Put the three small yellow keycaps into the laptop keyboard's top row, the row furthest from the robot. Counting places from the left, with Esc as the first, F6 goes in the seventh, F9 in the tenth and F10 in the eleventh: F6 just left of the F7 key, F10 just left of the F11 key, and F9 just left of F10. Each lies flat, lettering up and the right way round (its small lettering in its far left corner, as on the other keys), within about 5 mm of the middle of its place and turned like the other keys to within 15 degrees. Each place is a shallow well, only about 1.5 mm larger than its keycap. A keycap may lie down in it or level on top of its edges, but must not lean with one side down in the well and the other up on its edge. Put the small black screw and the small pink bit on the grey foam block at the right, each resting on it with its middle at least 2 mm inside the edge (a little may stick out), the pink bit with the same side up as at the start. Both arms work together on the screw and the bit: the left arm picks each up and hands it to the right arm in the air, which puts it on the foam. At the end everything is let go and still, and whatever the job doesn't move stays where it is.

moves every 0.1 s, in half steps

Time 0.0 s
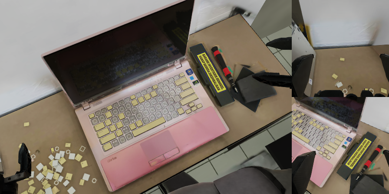C568 R556609315432559543555501584082e582601260 L419633276475529592596495528082e459646220

L507508509496508500460
L513516521492516499460
L529532543485532500460
L542542560478546499463
L553552573473556501476
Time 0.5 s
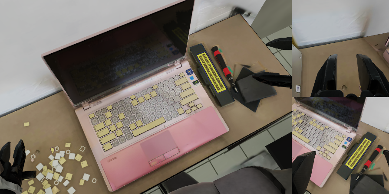C568 R556609315432559543555501584082e582601260 L423638283492538592599497510018e455644220

L556558577472558503490
L557562575472556505500
L556562572473556506500
L551562568474552509500
L546564564476546509500
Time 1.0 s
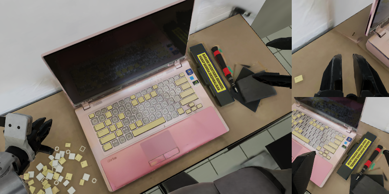C568 R556609315432559543555501584082e582601260 L435651301526556579595499469012e447639229

L535554550483534508500
L526546540488526508500
L516526524494516504500
L506512516498508504500
L500500509
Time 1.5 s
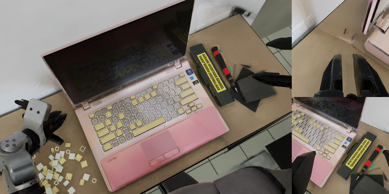C568 R556609315432559543555501584082e582601260 L440660307535564569589499455012e447636235

L500492509
L499488508
L499486508
L497486507
L497486507
L497486507
L497486507
L497486507
L498488506
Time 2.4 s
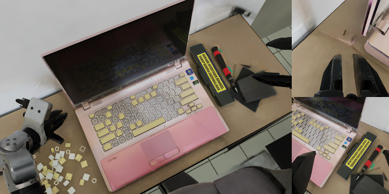C568 R556609315432559543555501584082e582601260 L440659308535563569589499455012e447635236

L498492504
L499494502
L499496502
L499496502
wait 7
L501500507503502497500
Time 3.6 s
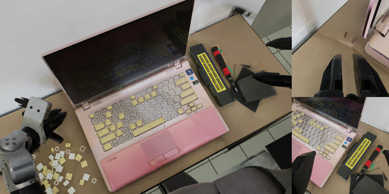C568 R556609315432559543555501584082e582601260 L440658308535563570589500455012e447635236

L502502512506506496500
L506506522511512494500
L511508529515516491500
L515512531513516490500
L516516529510514491500
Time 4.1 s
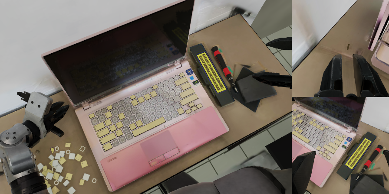C568 R556609315432559543555501584082e582601260 L442659314543555571585501447012e447633241

L513514516505508493500
L509512508502504494500
L504506502
L504502502
hold
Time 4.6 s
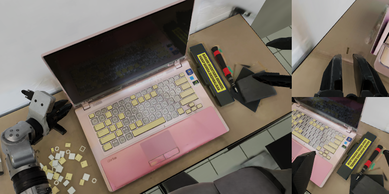C568 R556609315432559543555501584082e582601260 L443661316546553571584500445012e447631243

hold
hold
L504500502
L505504504
L508510508
L509514510
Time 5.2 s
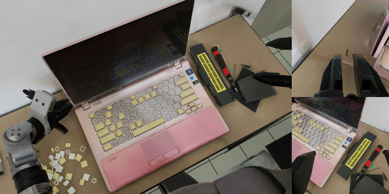C568 R556609315432559543555501584082e582601260 L444662317547552571583499445012e448631244

L507516509
L506516507
L503514503
L502510501
L502506501
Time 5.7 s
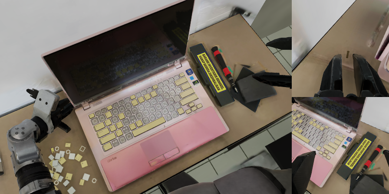C568 R556609315432559543555501584082e582601260 L445664318547552571584499445012e448630246

L502504501
hold
hold
hold
hold
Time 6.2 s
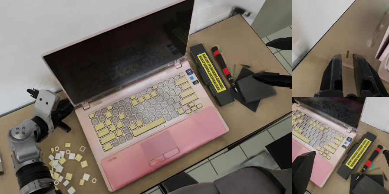C568 R556609315432559543555501584082e582601260 L445664318547552571583499445012e448630246

L502504501
L504504502
L504504502
L503504499
L501504498
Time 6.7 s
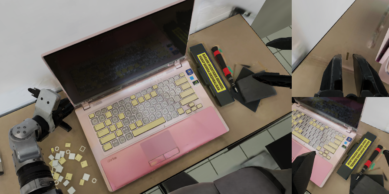C568 R556609315432559543555501584082e582601260 L445664319547552571583500445012e449630247

L501504498
L501504498
L501504498
L501504498
L501504498
hold
L501504498
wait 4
L501502498498500499488
L500502500498500499488
hold
hold
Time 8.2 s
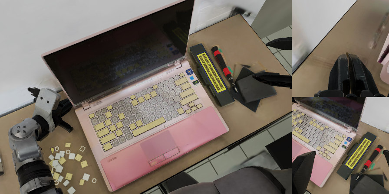C568 R556609315432559543555501584082e582601260 L445664319547552571584500445002e449630247

L501498498
L501494498
L501494498
L500496500
L500496500
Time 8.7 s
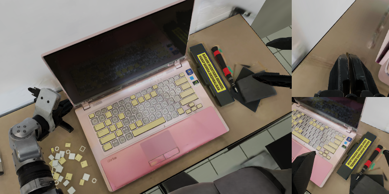C568 R556609315432559544555501584082e582601260 L445664319547553571584499445002e449630247

L500496500
L500496500
L497496501
L497496501
L497496501
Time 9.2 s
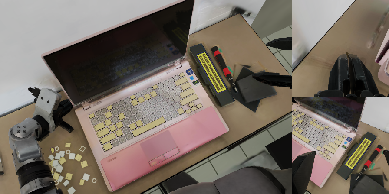C568 R556609315432559544555501584082e582601260 L445664319547553570583499445001e449630247

L497496501
L497496501
L497496501
L497496501
L497496501
L497496501
L497496501
L499496502
L499496502
L499496502
L497496501
L499496502
L499496502
L497496501
L497496501
L499496502
hold
R488504493500500500460 L491488490
R474510484500498500460 L482482477
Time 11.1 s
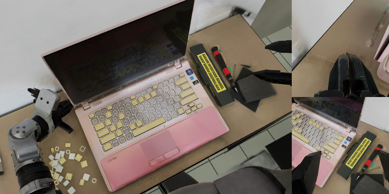C568 R555610315433559544555501583058e582602259 L445664317547554570583499445001e448631245

R444524467501490503467 L468470449
R421534455505482504486 L460456432
R405550448503466508495e498538475 L478442416506506501499
R401562446504454511500e493538482 L495432411507510499499
R408566451504444515500 L536436413507514499499
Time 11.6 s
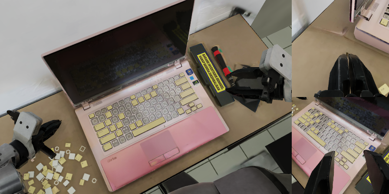C568 R539619306422554532538501592034e581610256 L439657299549555568582499442001e445636230

R414566456505440518500 L562442418507516499499
R425566463504438515500 L589450432507522499499
R435568465502438516500 L597456442506526501499
R436570466500438515500 L608466457504530500499e503502468
R433574462497436516500e472526553 L615476465502534501499e499498482
